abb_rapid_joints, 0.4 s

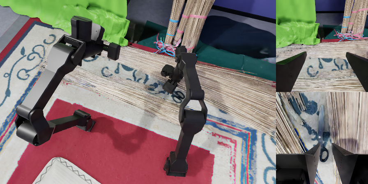R joints 20 130 113 -73 0 -58, 414 -100 70, -1 0 -100, 98 -21 0, 25. L joints 1 69 74 -44 0 -1, 353 253 303, 78 0 -62, 2 -100 2, 86. Camera 28 -47 795, 32 14 -93, 41 -91 0
T_ROB_R: MoveAbsJ [20.4,130.2,113.0,-73.1,0.2,-58.1], vmax, fine, tool0;
T_ROB_R: g_MoveTo 25.2;
T_ROB_L: MoveAbsJ [0.6,69.4,74.3,-43.6,0.3,-1.0], vmax, fine, tool0;
T_ROB_L: g_MoveTo 86.0;

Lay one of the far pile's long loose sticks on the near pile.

T_ROB_R: MoveAbsJ [24.1,133.9,116.5,-58.1,8.4,-63.6], vmax, fine, tool0;
T_ROB_R: g_MoveTo 19.7;
